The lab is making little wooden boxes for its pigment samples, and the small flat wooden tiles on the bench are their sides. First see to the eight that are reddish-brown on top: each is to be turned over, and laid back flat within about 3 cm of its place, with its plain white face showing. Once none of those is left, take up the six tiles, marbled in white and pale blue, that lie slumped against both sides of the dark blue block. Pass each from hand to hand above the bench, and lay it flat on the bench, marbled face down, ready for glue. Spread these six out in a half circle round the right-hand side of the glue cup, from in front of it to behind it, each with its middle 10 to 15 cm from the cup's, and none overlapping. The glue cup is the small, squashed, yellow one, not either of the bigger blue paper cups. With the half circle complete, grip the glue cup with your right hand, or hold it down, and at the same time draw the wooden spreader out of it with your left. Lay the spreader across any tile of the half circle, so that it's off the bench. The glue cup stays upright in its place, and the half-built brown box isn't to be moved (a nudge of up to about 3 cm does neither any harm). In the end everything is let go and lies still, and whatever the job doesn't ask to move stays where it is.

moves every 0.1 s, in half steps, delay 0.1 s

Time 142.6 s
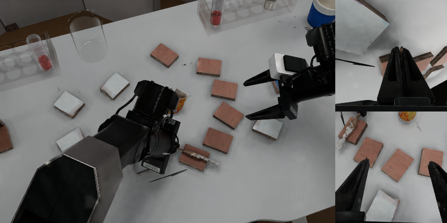C564 R544664334417556503504500600071 L508682316539589524534462586004

hold
hold
hold
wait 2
L500500500500500500516
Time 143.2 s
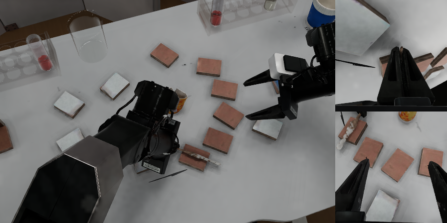C564 R544664334417556503504500600071 L508683316539589524533463587004

L501500498500500500516
L501500498500500500512
hold
hold
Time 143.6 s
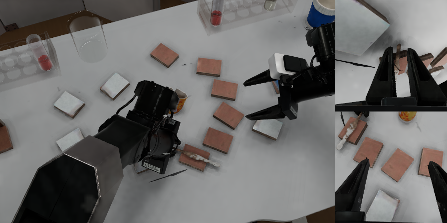C564 R544664334417556503504500600071 L508683316539589524533463587019

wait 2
L491486495
L482472490
L469452479502500501506
L457442476502500501506
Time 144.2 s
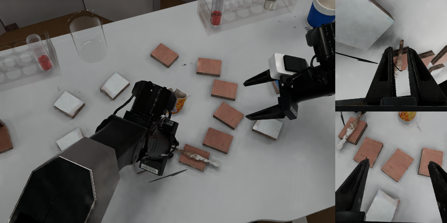C564 R544664334417556503504500600071 L506680314538589523533463587020

L442436465500500500516
L434434458501500498513
L434444458501498498520
L443454463501498498514
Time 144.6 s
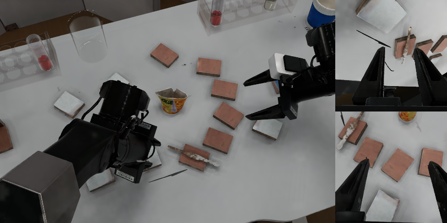C564 R544664334417556503504500600071 L493667306538589524533462587043

L467476477500500500508
L489490490
L499500497
hold
